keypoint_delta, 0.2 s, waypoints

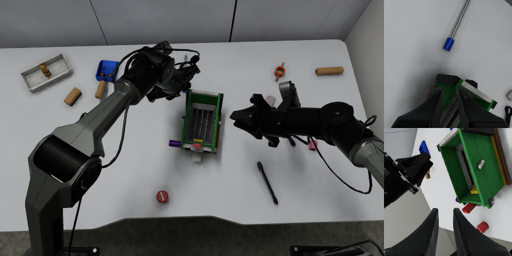R 103 652 307, -74 56 37, 41 82 -40, 17. L -35 720 427, 23 92 30, 85 -35 40, 18. Camera 853, -1 92 40, 100 1 0

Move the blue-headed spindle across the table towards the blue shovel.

R500500500498496502502504498 L512513522482503505483494520
